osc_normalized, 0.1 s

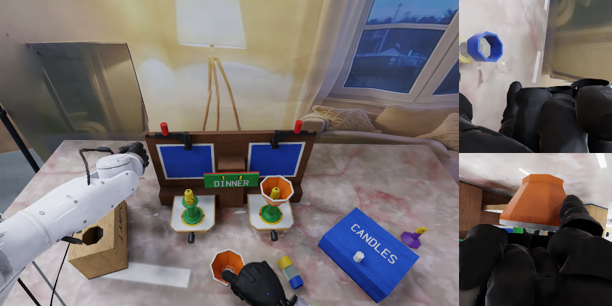R 289 0 78, 2 76 -65, -87 -31 -38, 0, tips -4 -144 172, -6 -157 174, -18 -134 104, -4 -136 98, 14 -135 95. L 628 349 106, 7 49 -87, 99 -16 0, 55, tips -8 117 200, -3 189 189, 1 131 108, 14 131 99, 30 132 94. Camera 84 -9 723, 71 2 -70, 3 -100 0

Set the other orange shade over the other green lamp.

[0.070, 0.044, 0.091, 0.000, -0.008, 0.031, 1.00, 0.000, 0.000, 0.000, 0.000, 0.000, 0.000, 0.000, 0.000, 0.000, 0.000, 0.000, 0.000, 0.000, 0.000, 0.000, 0.000, 0.000, 0.000, 0.000, 0.000, 0.000, -0.16, 0.000, 0.000, 0.000, 0.000, 0.000, 0.000, 0.000, 0.000, 0.000, 0.000, 0.000, 0.000, 0.000, 0.000, 0.000]
